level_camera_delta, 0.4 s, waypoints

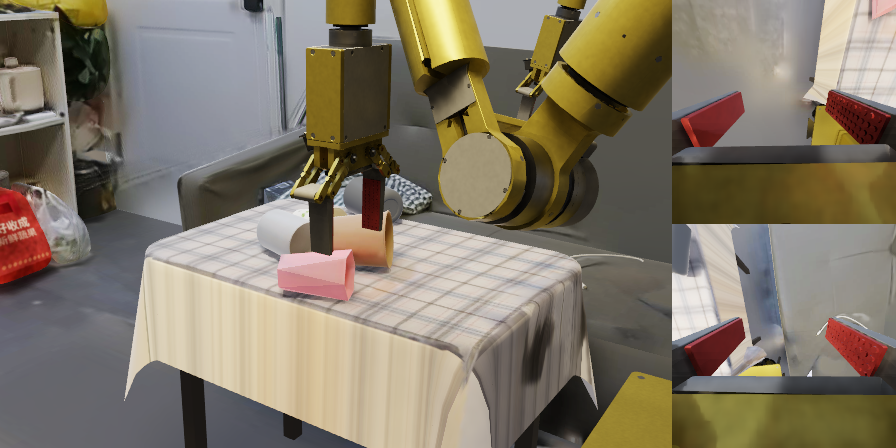R 376 261 1438, -19 98 11, 68 5 73, 83. L 14 262 756, 0 100 -1, 57 1 82, 83. Camera 428, 0 31 95, 100 0 0

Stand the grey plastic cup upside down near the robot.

R342513447518519534500
